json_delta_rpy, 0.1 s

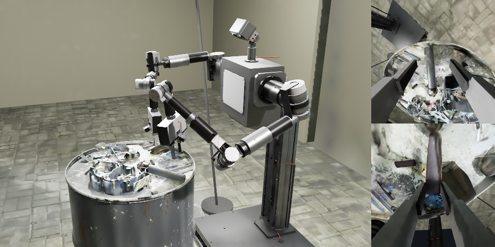R 481 -43 76, -1 2 -100, -11 -99 -1, 20. L 477 268 153, -16 -6 -99, 73 66 -16, 51. Camera 953 1677 824, -32 -88 -34, -94 34 0

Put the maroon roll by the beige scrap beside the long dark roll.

{"right": {"position": {"x": -19.2, "y": 29.6, "z": -9.2}, "rotation": {"roll": -0.1, "pitch": -3.0, "yaw": 5.7}, "grip": 0.00}, "left": {"grip": 0.61}}
